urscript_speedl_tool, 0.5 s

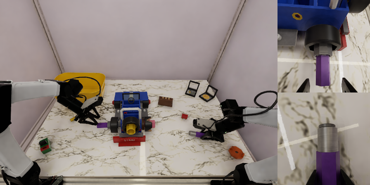R 336 623 394, -45 87 19, 26 -8 96, 29. L -207 546 432, 71 70 -12, 4 -20 -98, 47. Camera 647, 1 65 76, 100 -1 0

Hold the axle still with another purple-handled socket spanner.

speedl(in_tool([0.000, 0.000, -0.001, 0.01, 0.00, -0.01]), a=5) # right
rq_move(255) # right
speedl(in_tool([0.000, 0.000, 0.000, 0.00, 0.00, -0.01]), a=5) # left
rq_move(125) # left
